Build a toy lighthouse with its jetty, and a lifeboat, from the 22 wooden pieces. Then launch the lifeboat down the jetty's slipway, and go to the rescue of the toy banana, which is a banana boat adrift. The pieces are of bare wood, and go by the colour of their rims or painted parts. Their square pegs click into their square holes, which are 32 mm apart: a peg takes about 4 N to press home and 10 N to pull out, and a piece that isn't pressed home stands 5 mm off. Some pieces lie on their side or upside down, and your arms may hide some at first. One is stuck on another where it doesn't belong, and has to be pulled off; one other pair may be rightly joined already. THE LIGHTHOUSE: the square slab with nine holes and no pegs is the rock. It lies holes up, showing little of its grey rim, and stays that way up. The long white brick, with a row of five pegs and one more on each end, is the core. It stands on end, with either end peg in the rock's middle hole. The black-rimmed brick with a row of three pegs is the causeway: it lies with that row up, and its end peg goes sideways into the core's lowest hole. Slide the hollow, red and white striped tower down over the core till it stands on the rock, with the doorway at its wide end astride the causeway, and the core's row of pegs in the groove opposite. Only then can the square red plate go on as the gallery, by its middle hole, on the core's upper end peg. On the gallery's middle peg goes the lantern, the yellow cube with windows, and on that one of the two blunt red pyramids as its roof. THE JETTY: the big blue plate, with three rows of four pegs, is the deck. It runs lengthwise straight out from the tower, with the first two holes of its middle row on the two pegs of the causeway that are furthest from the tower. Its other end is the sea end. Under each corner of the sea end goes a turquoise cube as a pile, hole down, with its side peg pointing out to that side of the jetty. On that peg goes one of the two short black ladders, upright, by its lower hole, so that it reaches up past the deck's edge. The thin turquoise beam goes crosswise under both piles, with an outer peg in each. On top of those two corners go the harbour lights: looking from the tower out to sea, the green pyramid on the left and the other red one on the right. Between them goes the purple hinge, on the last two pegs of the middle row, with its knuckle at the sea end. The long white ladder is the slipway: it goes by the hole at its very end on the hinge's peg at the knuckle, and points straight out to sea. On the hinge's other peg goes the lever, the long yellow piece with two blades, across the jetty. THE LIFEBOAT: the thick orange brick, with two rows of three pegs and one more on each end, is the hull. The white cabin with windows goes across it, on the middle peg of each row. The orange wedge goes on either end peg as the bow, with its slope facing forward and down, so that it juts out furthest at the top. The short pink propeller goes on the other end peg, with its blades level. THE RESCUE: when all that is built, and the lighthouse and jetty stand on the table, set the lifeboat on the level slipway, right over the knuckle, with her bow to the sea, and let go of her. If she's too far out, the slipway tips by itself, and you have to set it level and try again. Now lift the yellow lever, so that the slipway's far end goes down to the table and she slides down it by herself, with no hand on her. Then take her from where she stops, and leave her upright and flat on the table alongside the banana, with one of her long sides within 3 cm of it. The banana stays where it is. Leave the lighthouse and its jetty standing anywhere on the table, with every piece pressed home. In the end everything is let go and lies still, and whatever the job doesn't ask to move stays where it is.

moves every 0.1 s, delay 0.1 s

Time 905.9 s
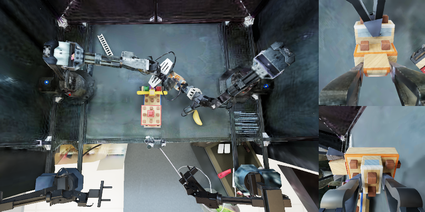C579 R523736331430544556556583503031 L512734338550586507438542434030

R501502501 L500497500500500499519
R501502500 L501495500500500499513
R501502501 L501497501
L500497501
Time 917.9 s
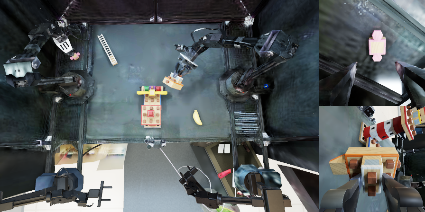C579 R520729337438549439442419493031 L371747378494600496561501421053

R496502507500503502490 L501505495
R497500507501503502490 L501505495
R497499506501503502490 L501504495
R497498506501503502490 L501505495
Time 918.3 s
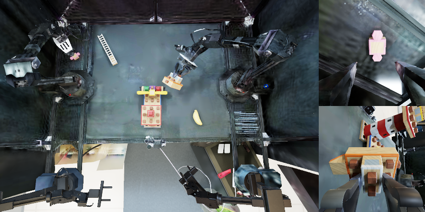C579 R520731338437549440442419494031 L371747378494600496561501421053

R497498506500503502490 L501504495
R497497505 L501504495
R497496505501502502490 L501504496
R498498505 L501504495
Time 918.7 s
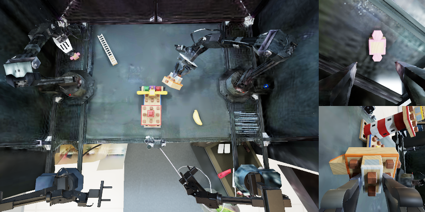C579 R520731338437549440442419494031 L371747378494600496561501421053

R497497505 L501504496
R497496505500502502490 L501505495
R497497506500502502490 L501504496
R497497505500502502490 L501505495
R496496506501502502490 L501504496
R497497505500502502490 L501504495
R497497505501502502490 L501504496
R496497506501503502490 L501505495
R496497506500502502490 L501504496
R497497505500502502490 L501504496
R497496505500502502490 L501504496
R497497504500502502490 L502504496
R497497505500502502490 L500504495
R497497505501502502490 L501505494
R497497505500502502490 L501504495
R497496505500502502490 L501504496
R496497506501503502490 L501505495
R496496505501502503490 L501505495
R497496505501502502490 L503516494497501500500
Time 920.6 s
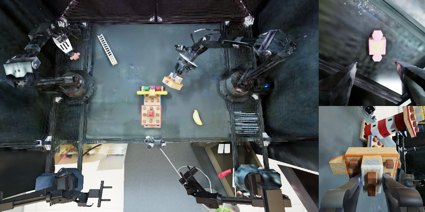C579 R520731338437549440442419494031 L371748378494600496561500421053

R497497505 L504524494497502499500
R497497505501502502490 L505527494497502499500
R497496505500502502490 L504520495
R497496505501502503490 L504517496
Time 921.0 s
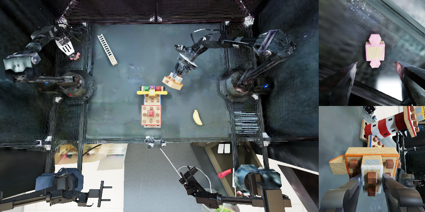C579 R520731338438550440441419494031 L371754377495600494561499420053

R496496506501502503490 L503516496
R496496505500502502490 L503516496
R497496505500502502490 L502514496
R496496506500503502490 L502511496
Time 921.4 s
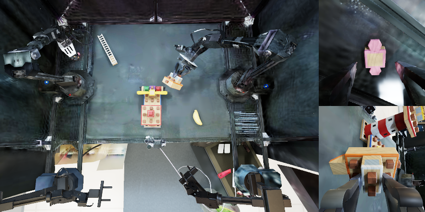C579 R520731338437549440442419494031 L371759377495600494560498420053

R497496506501502502490 L502510496
R497497505500502502490 L502510496
R496496505500502502490 L502512496
R497496506501502502490 L502509496
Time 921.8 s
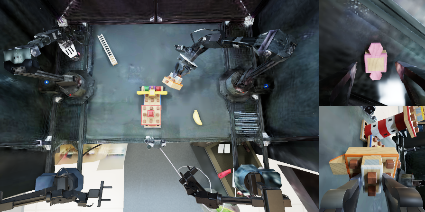C579 R520731338438549439442419494031 L371761377495600494560498420053

R497497506500503502490 L502506496
R497497506501502502490 L502504495
R496496506501503502490 L502504496499501500466
R496497506500503502490 L502503495499501500466
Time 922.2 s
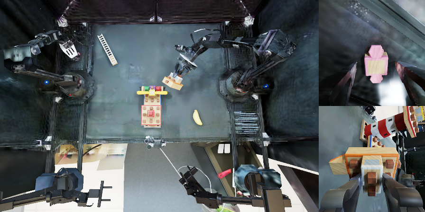C579 R520731338438549439442419494031 L371762377495600495560499420041

R497496506500503502490 L501503495499501500479
R497496505500502502490 L502503495498501500490
R497496506500502502490 L502502496499501500490
R497496506501502502490 L502503495498501500490
R496496505501502502490 L502503495
R496497506501502502490 L502503495
R497497506500503502490 L502503495
R496497506500503502490 L502502496
R496496506501503503490 L502503495
R496497506500503502490 L502503495
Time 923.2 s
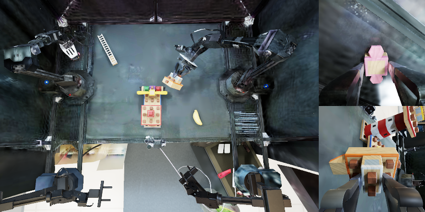C579 R520731338437549440442419495031 L371762377495600495560499420030

R498497505 L502503494
R497496505501502502490 L502503495
R497497505 L501503496
R498497505 L502503495
R497497505 L502503495
R497497505 L502503495
R497496505500502502490 L501502496
R497496505501502502490 L502489499500501500490
R497496505500502502490 L503477501501501500490
R496496505501502502490 L514469514504507501490
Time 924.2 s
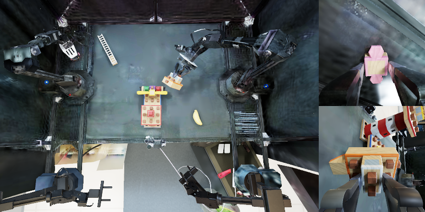C579 R520731338437549440442419494031 L371759376495600494560498420030

R497496505500502502490 L525466529507511501490
R496496505500502502490 L534474531507514501490
R497497505500502502490 L536481528506513501490
R497496505501502502490 L534487524505512501490
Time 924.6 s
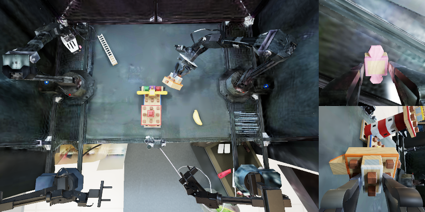C579 R520731338437549439442419494031 L379751386494600503549505413030

R497497505501502502490 L536488522505512500490
R497497505501502502490 L537488519505511500490
R497496506501502503490 L539487518506511499490
R496496506500502502490 L541488516506511499490
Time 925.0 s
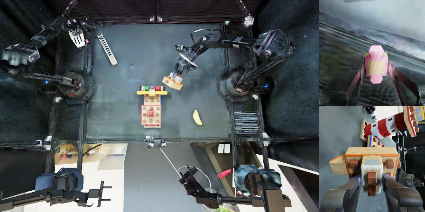C579 R520731338437549440442419494031 L390747393494599509537511408030

R497497505500502502490 L542488513506510498490
R497497505500502502490 L542488511506511498490
R496496505501502502490 L543487509506510498490
R497497506501502502490 L543488506505510498490
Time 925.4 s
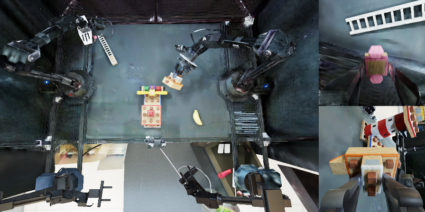C579 R520731338438549439442419494031 L403744398497599516525516405030

R496497506500503502490 L544488504505510497490
R496497506500503502490 L543488502505510497490
R497497506501502502490 L544488499505510497490
R496497506501502502490 L544487498504509496490
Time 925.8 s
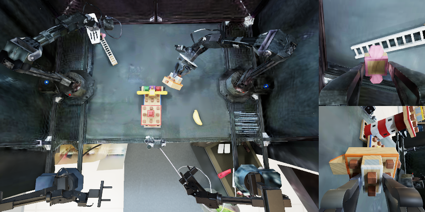C579 R520731338437549439442419494031 L416741399502598521514520403030

R497496506501502502490 L545488495504510496490
R497496506500503502490 L544486494504509496490
R496496505501502503490 L543487491504509496490
R497497506500503502490 L544487488504509496490
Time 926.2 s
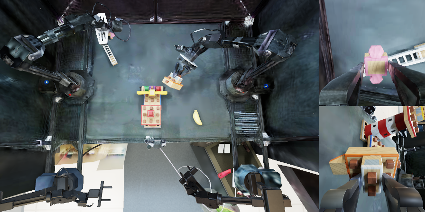C579 R520731338437549439442419494031 L430738398508597524504524403030

R497496506501503502490 L543487488504509495490
R496497505501502502490 L542487487504509495490
R497497506501502502490 L541487484503509495490
R497497505 L541486482503509495490
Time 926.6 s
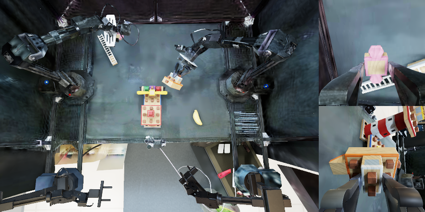C579 R520731338437549440442419494031 L443735394515595526495527404030

R497496505500502502490 L540487481503508495490
R497496505500502502490 L540487479503508495490
R497496505500502502490 L540485477502509495490
R496496506500503502490 L538485476502509495490
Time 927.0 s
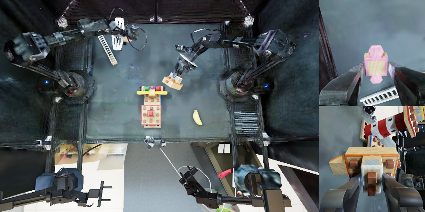C579 R520731338438549439442419494031 L455732388522594527487530406030

R497496505500502502490 L537485474502508494490
R497497506501502502490 L535486472502508494490
R497497506501502502490 L535486471502509494490
R496496506500503502490 L533486470501509495490
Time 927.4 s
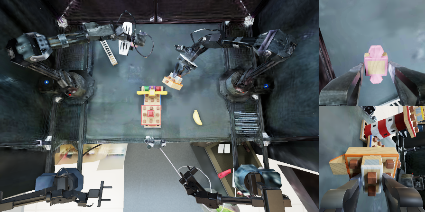C579 R520731338438549439442419494031 L466729380529592526479532408030

R497496505500503502490 L533485469501508494490
R497497506501502502490 L531486468501507494490
R496496505501502503490 L530485466501508494490
R497496505500502502490 L530484464501508494490
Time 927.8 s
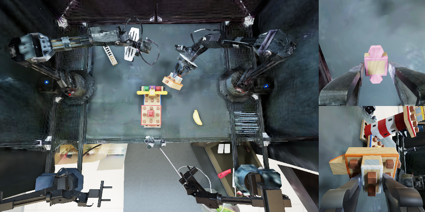C579 R520731338437549440442419494031 L476726370535591524472534410030

R496497506500503502490 L529484465501508494490
R497496505500502502490 L527484463500508494490
R497496505501502502490 L524485463500508494490
R497497505500502502490 L524485462499508494490
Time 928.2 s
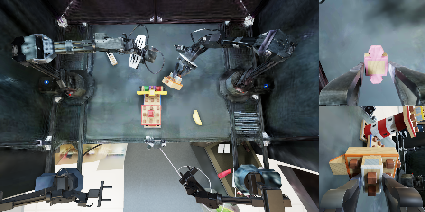C579 R520731338437549439442419494031 L484723359541589520466536413030

R497496506501502502490 L523485461499508494490
R497497506501502502490 L521484460499507494490
R497497505501502502490 L520484460499507494490
R497496505500502502490 L518484458499508494490
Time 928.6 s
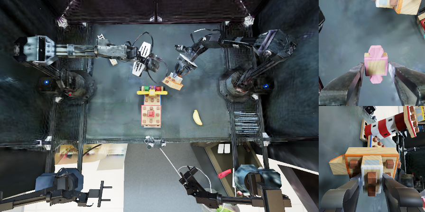C579 R520731338438549439442419494031 L491720347547587515460536416030

R496496505501502502490 L518484457499508494490
R496496506501503502490 L517483460499507494490
R496496505500502502490 L511488472499505495490
R496496506500503502490 L512492477499504496490
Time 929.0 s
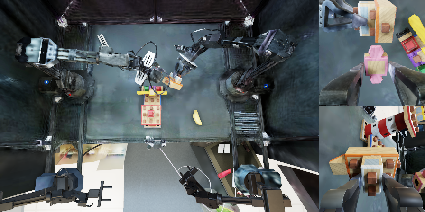C579 R520731338437550440441419494031 L496718335551585511454537420030

R496496505500502503490 L513493480499503496490
R496496506500502502490 L513494480499503496490
R497496505501502502490 L511494479499503496490
R497497506501502502490 L509494484499503496490
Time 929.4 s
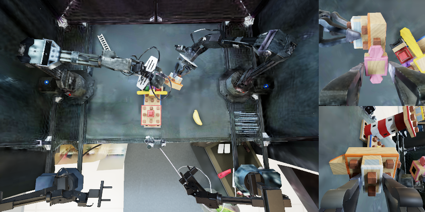C579 R520731338437549439442419494031 L499719330553585509452538421030

R497496505501502502490 L508495491499501497490
R497496505501502502490 L508496495499500497490
R497495505500502502490 L508499497
R496496506500503502490 L509499498
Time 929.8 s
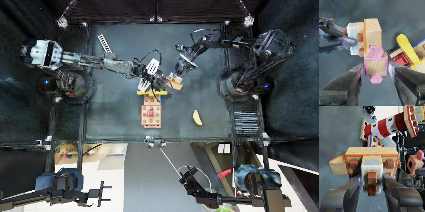C579 R520731338438549440442419494031 L501720328553584508452538421030

R497496506500503502490 L508499499
R497496505501502503490 L509496499499499497490
R496496507501502503490 L506494500500499497490
R497496505500502502490 L505492500
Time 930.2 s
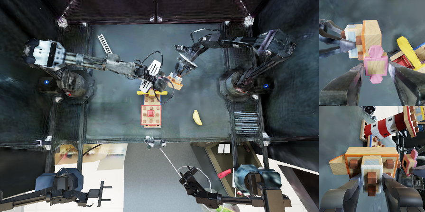C579 R520731338437549439442419494031 L502722328553584508452538421030

R497496505500502502490 L504491501
R497496506501502502490 L503493499
R497497506501503502490 L504492499
R496496506501503502490 L503492500
R496496506500503502490 L503491500
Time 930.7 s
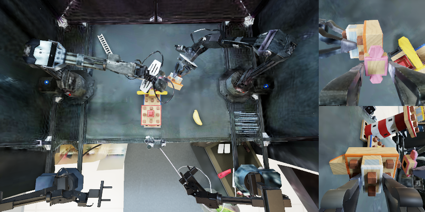C579 R520731338437550440442419494031 L502722329553584508452538421030

R497496505500502502490 L503491500
R497496505500502502490 L503492499
R497496505501502502490 L503492499
R497495505500502502490 L503492499
R497496506500503502490 L502493499
R497497505500503502490 L503494500
R497496505501502503490 L502493500
R497497506501502502490 L502493500
R497496505501502502490 L503493500
R497496506501502502490 L502494500
R497497505500502502490 L502493500
R497496505500502502490 L502494499
R497497505501502502490 L503494499
R496497506501503502490 L501494499
R497496505501502502490 L502494499
R497496505501502502490 L502493499
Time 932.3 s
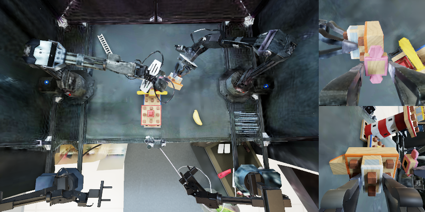C579 R520731338437549440442419494031 L503722329554584508452538421030

R496495505500502503490 L502494499
R496495505500502503490 L502493499
R497496505500502502490 L502494500
R497497506501502502490 L502493500
R497496507501503502490 L502494499
R497497506501503502490 L501496499
R497496506501502502490 L501494499
R497496506501502502490 L501495499
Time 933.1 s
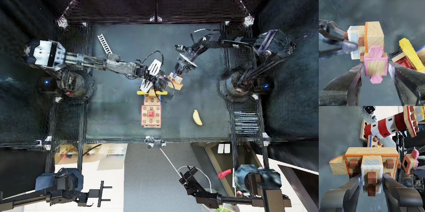C579 R520731338437549440442419494031 L503721329554584508452539421030

R497496505501502502490 L501495499
R497496506500502502490 L501495499
R496496505500502502490 L502495499
R496495506500503503490 L501495499
R496495506501503503490 L502495499
R496495506501503503490 L501495499
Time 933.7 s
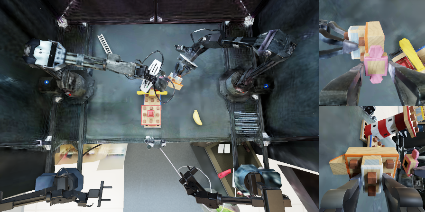C579 R520731338437549440442419495031 L503721329554584508452539421030

R497497506501502502490 L501495499
R497496505 L501495499
R497497506 L501495500
R497496505501502502490 L503500500
R497496505501502502490 L505503500
R497496505500502502490 L506503500500499499490
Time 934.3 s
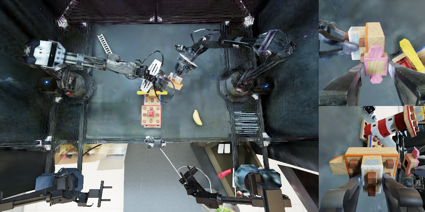C579 R520731338437549440442419494031 L504722328555583508453539421030

R497496505500502502490 L504505500
R497496505501502502490 L503502500
R497497505501502502490 L504501500
R497496505501502502490 L504501499
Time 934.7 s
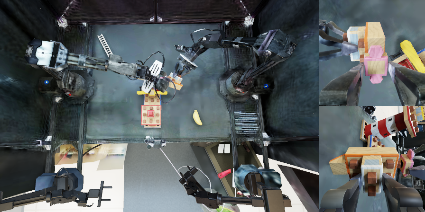C579 R520731338437549440442419494031 L504724329554584509453539421030

R496495505501502503490 L504500499
R497496506500503502490 L504500501
R496495506500503503490 L504500500
R497497505500502502490 L504501501
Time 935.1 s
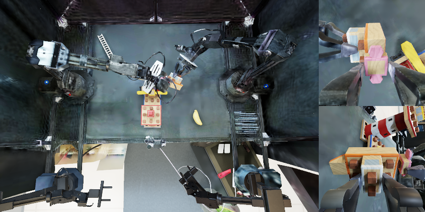C579 R520731338437549440442419495031 L505724329554584509453539421030

R497496505501502502490 L504500499
R497497505501502502490 L505500499
R497497505501502502490 L503499499
R496495505500502502490 L503497499
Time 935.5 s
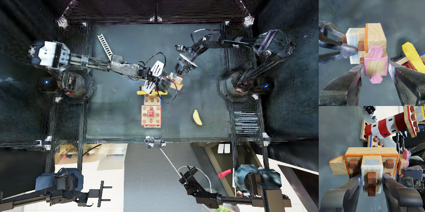C579 R520731338438550439441419494031 L506725329554584509453539421030

R496496506500503502490 L503497499
R495495506500503503490 L502497500
R496496506500503503490 L502497499
R496495506500503503490 L502497499
R496496505500502502490 L502497499
R496495506501503503490 L502498499
R496496507500503502490 L502497500
R495495506500503503490 L502497500
R496495505501502503490 L502498499
R496496506500503502490 L502497500
R496495507500503502490 L502497500
R496495507500503502490 L502497501
R496495506500503502490 L502497499
R493489506501502504490 L502503500
R491485506501502506490 L502507502500500501490
R490485505501503506490 L501509501
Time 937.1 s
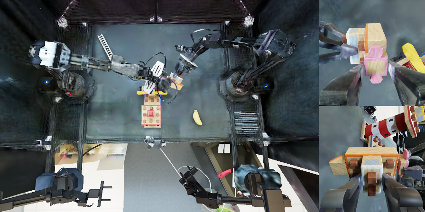C579 R521731338438550439441419494031 L506726329554584509453539421030

R489483505501503507490 L500509503
R488481506501503507490 L499510504500500502490
R489482504500502506490 L499509503
R489481505501503507490 L498509503
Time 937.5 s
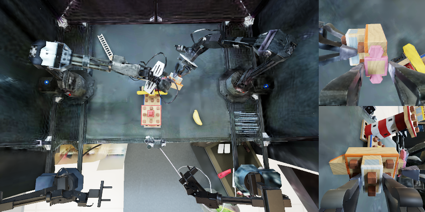C579 R520731338438549440442419494031 L506726329554584508453538420030

R489482505501503507490 L498509503
R489482505501502507490 L498509503
R489482505501502507490 L498509502
R489482506501503507490 L499509504
R489481505501503507490 L499508502
R489482505501502507490 L498508504
R490484504501502506490 L500505502
R492488505501502505490 L500504501500500501490
R493491505501502504490 L500502501
R495492506501503503490 L501499500500500500490
R496495505500502503490 L501499499501500499490
R496496506500503502490 L501496500
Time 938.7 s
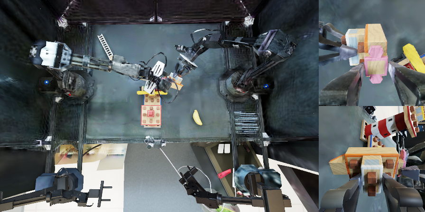C579 R520731338438549440442419494031 L507726329554584508453538420030

R496495506501503502490 L501497500
R496496505501502502490 L501497499
R496495505501502503490 L501497500
R496495505501502503490 L501497500
R495495505501502503490 L501497500
R495495506501503503490 L501497500
R496495506501502503490 L501497500
R496495505500502502490 L501497500
R496495505500502502490 L501497499
R495495505500503502490 L502498500
R495495506501502503490 L500498498
